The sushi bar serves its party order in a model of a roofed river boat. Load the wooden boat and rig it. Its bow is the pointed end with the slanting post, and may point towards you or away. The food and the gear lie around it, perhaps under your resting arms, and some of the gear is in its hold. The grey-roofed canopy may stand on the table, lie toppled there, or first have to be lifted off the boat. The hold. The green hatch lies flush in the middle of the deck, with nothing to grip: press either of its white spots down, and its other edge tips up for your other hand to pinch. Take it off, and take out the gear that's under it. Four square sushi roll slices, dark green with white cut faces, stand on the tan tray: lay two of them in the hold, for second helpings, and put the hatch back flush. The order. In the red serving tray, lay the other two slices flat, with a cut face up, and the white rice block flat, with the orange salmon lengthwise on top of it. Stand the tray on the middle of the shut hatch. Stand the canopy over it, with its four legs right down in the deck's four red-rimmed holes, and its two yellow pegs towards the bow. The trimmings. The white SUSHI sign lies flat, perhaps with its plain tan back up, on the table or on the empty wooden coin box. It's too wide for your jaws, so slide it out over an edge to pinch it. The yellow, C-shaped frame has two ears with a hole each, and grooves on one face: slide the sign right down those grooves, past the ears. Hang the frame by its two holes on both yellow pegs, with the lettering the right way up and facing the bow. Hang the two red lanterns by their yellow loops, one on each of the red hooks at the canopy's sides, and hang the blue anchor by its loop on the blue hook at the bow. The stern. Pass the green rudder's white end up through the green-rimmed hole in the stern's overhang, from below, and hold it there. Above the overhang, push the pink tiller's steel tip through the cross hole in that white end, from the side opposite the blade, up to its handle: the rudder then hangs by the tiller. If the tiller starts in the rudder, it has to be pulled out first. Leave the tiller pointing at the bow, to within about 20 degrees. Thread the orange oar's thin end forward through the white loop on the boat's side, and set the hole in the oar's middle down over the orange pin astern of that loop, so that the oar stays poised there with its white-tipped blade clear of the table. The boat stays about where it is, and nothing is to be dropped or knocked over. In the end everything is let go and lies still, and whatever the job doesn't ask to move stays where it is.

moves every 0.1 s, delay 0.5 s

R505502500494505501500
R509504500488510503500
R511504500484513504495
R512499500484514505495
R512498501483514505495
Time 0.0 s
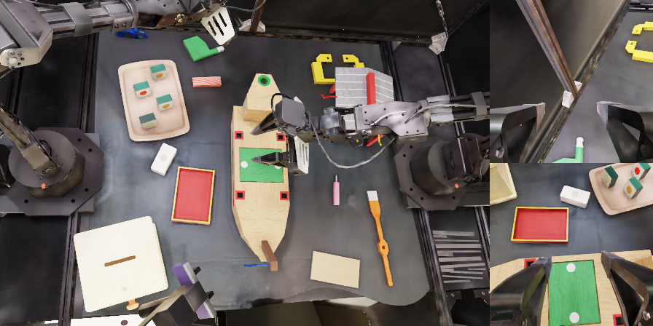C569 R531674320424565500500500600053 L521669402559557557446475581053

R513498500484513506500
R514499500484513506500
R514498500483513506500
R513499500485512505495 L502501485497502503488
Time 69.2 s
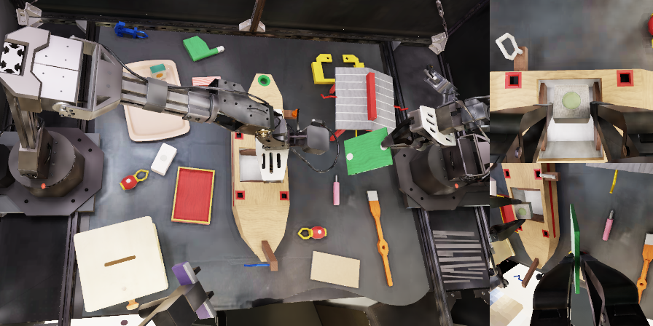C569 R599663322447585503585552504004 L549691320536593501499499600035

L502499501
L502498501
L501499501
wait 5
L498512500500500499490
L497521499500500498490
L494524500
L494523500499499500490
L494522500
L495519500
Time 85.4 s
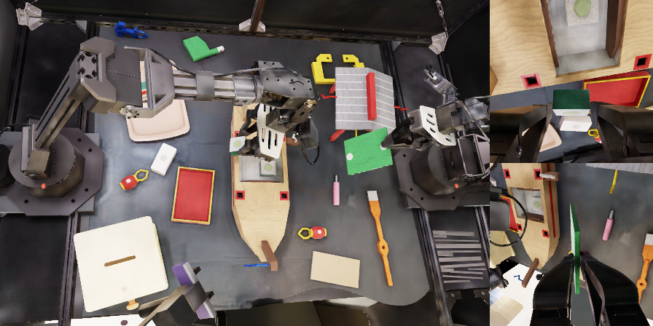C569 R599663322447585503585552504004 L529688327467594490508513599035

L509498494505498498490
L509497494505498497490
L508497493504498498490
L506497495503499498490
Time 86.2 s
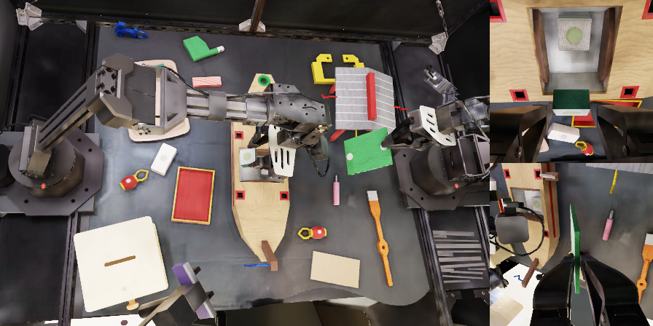C569 R599663322447585503585552504004 L535690321467594497499502600035

L503495499
L503495500502500497490
L503495500502500498490
L503495500
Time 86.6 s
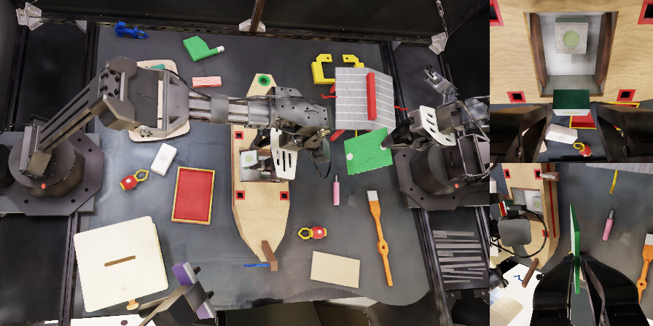C569 R599663322447585503585552504004 L535690320467594498498502600035

L502495500
L503495499501500497490
L503496499
L502495499
L502495500
L502494500
L502504499503500496490
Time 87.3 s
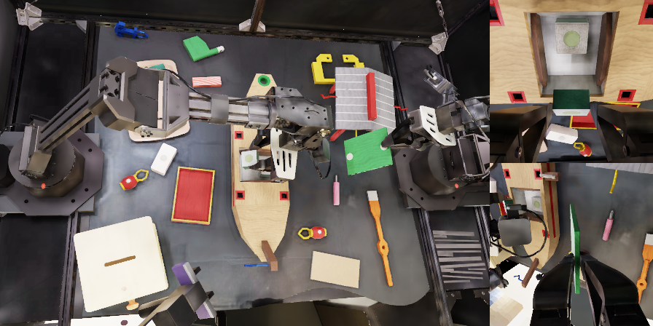C569 R599663322447585503585552504004 L536690320467594498498502600035

L501513498503501495490
L500510498503501496490
L500507498502501497490
L501506500502500498490
L501507499
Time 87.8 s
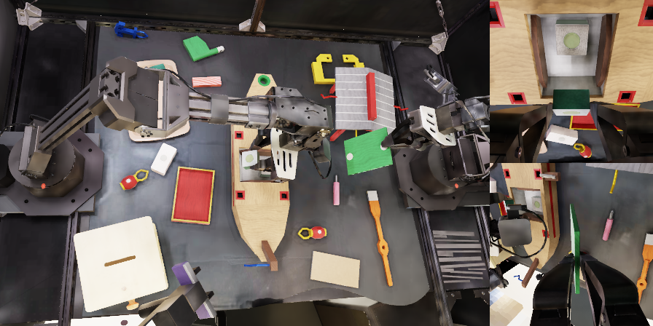C569 R599663322447585503585552504004 L536691320468595498498501600035

L500505499
L500506499
L500506500
L500508499
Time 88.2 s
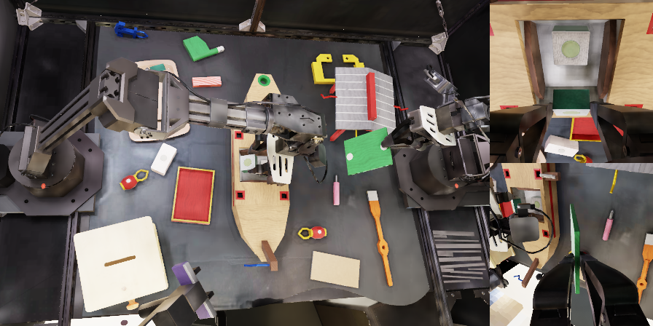C569 R599663322447585503585552504004 L536697320470595500499500600035

L500508499
L501506499
L500502500
hold
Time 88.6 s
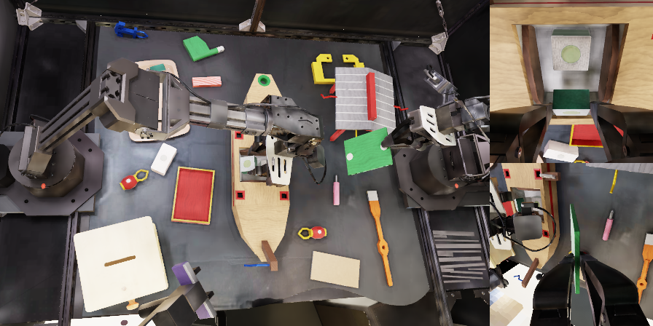C569 R599663322447585503585552504004 L536699320470595500499500600035

L500498500
L501497501
L501497500501500498514
L501497500501501498506
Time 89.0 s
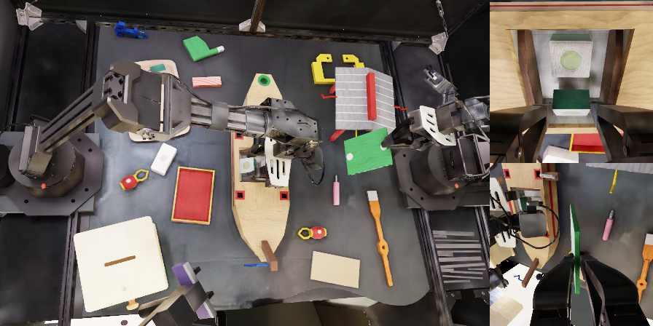C569 R599663322447585503585552504004 L536702320470596500499500600035

L501497500
L501496501
L501496501
L501496500
L500496501
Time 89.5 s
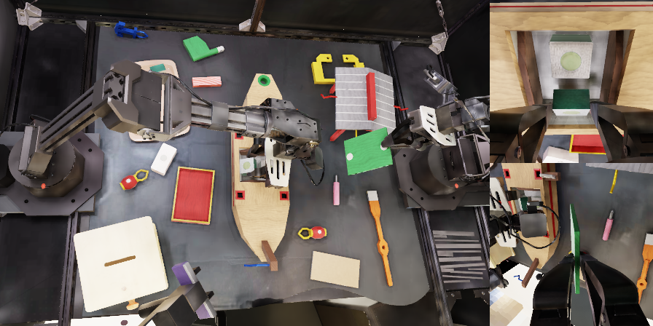C569 R599663322447585503585552504004 L536702320471596500499500600039

L500496500
L500497501
L500496501
L500497501
L501496500
L501495501
L501496501
L501496501
L500496500
L501495501
L501495501
L501496501
L501496500
L501489500
L501482501
L502475501
L505470501501500497500
L493472501501502492494
L481474501500503487494
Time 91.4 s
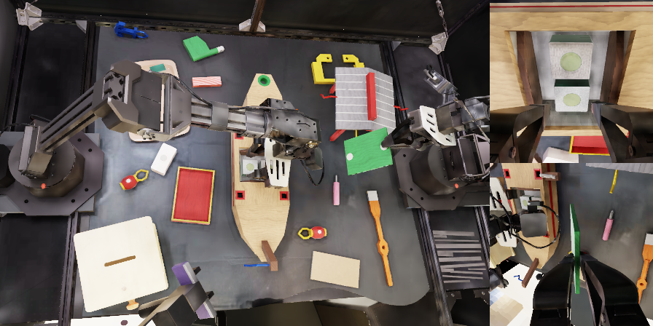C569 R599663322447585503585552504004 L536702320470596500499500600041

L469483502499504484492
L462491502500504485494
L474494502500503489500
L474500501500503490500
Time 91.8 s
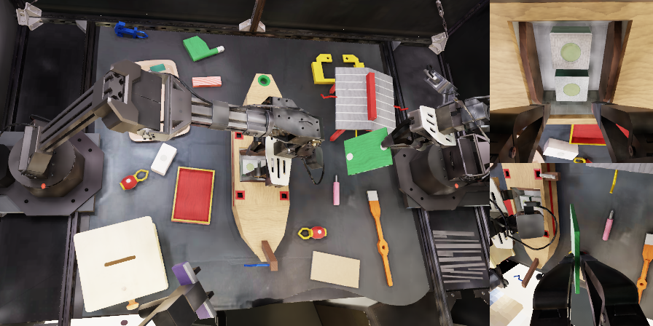C569 R599663322447585503585552504004 L535699320468595499499500600040

L472504501500503490500
L472505501500502490500
L476505501500502492500
L480505502501502494500
